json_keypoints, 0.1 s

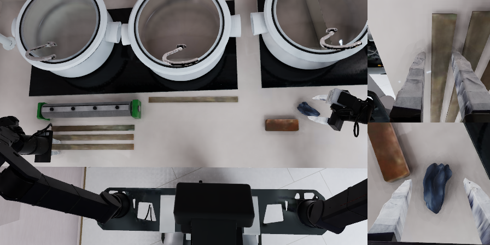R 319 -322 64, 28 65 -71, 92 -39 -1, 63. L 186 551 17, 0 0 -100, 100 2 0, 30. Camera 149 -2 851, 15 11 -98, 2 -99 -11
{"right": {"points": [285.7, -400.1, 148.4, 280.4, -305.5, 63.8, 357.0, -338.3, 63.3]}, "left": {"points": [186.4, 551.0, 136.8, 211.3, 551.8, 16.8, 161.5, 550.9, 16.8]}}

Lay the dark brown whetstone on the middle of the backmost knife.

{"right": {"points": [281.4, -385.2, 145.2, 267.4, -291.1, 60.8, 347.1, -317.1, 60.2]}, "left": {"points": [186.7, 547.4, 154.8, 211.2, 547.7, 34.8, 162.0, 547.1, 34.8]}}
